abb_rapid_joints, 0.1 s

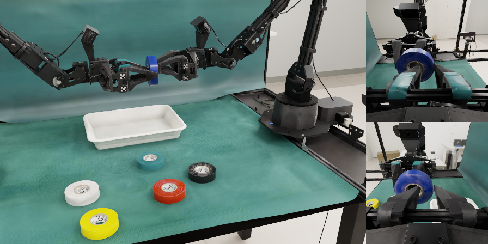R joints -5 -8 55 -2 -47 2, 30 -38 244, 6 100 -2, 100 -6 0, 23. L joints -2 2 45 1 -47 -1, -21 -20 243, -5 -100 1, -100 5 0, 24. Camera -870 168 480, 88 -28 -39, -31 -95 -1
T_ROB_R: MoveAbsJ [-4.5,-8.0,55.0,-2.3,-47.4,1.9], vmax, fine, tool0;
T_ROB_R: g_MoveTo 23.3;
T_ROB_L: MoveAbsJ [-2.5,1.6,44.9,1.0,-47.2,-0.7], vmax, fine, tool0;
T_ROB_L: g_MoveTo 24.2;

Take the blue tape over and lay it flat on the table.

T_ROB_R: MoveAbsJ [-4.4,-8.1,55.1,-2.3,-47.4,1.9], vmax, fine, tool0;
T_ROB_R: g_MoveTo 0.0;
T_ROB_L: MoveAbsJ [-2.6,1.3,44.9,0.9,-46.6,-0.1], vmax, fine, tool0;
T_ROB_L: g_MoveTo 36.8;
